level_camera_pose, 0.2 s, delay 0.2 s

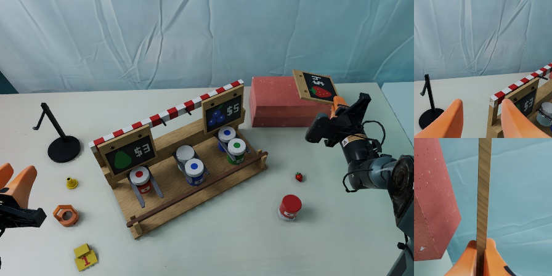R 328 572 535, 1 11 99, 22 -97 10, 7. L -299 424 246, 17 20 97, 99 -3 -16, 35. Camera 746, 0 80 60, 100 0 0
R582643384501511599522403510007 L425606311517520597599497484035

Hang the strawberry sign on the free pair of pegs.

R572636375501508600537407507000 L436600321527528592596485476034
